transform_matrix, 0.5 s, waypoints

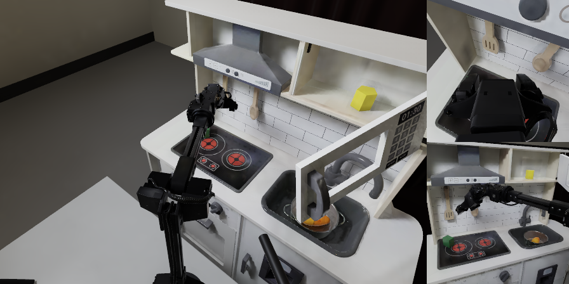R 404 182 161, 71 28 -64, 37 -93 1, 55. Camera -112 -168 592, 59 44 -67, 59 -81 0
matrix: 0.593 0.374 0.713 0.404 0.251 -0.927 0.278 0.182 0.765 0.014 -0.643 0.161; gripper: 0.055

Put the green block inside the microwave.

matrix: 0.576 0.517 0.634 0.415 0.352 -0.856 0.378 0.249 0.738 0.006 -0.675 0.129; gripper: 0.056
